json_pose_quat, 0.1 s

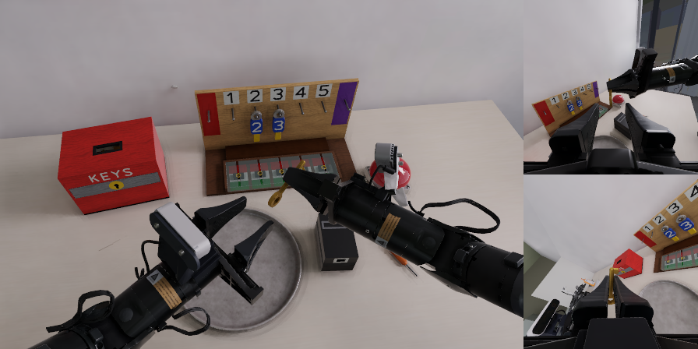R 322 -61 283, 67 74 -6, 35 -39 -85, 7. L 268 8 274, 62 -78 -5, -78 -62 -5, 45. Camera 14 24 698, 61 -7 -79, -12 -99 0
{"right": {"position": [0.322, -0.061, 0.283], "rotation": [0.548, -0.725, 0.068, -0.411], "gripper": 0.007}, "left": {"position": [0.268, 0.008, 0.274], "rotation": [0.284, 0.644, -0.329, 0.630], "gripper": 0.045}}

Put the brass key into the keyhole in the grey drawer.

{"right": {"gripper": 0.000}, "left": {"position": [0.270, 0.011, 0.266], "rotation": [0.279, 0.653, -0.328, 0.623]}}
